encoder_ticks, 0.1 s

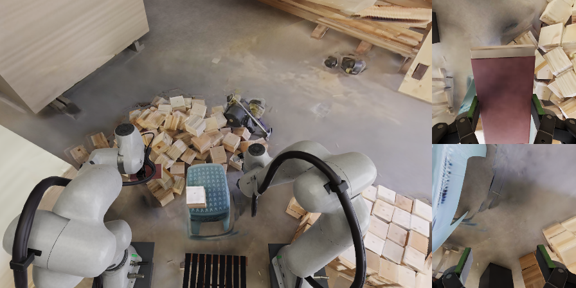R joints 30 5 -4 -155 -7 160 3, 362 -210 38, 1 -5 -100, 52 -85 5, 90. L joints 20 -26 -36 -159 -22 135 -92, 356 298 163, 0 0 -100, 99 11 0, 71. Camera -180 -15 1244, 54 -1 -84, 0 -100 2
2394,2110,2000,281,1972,3870,2085,90,2271,1748,1638,240,1802,3582,1000,71

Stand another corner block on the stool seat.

2347,2098,1967,253,1954,3903,1979,91,2271,1748,1638,240,1802,3582,1000,31
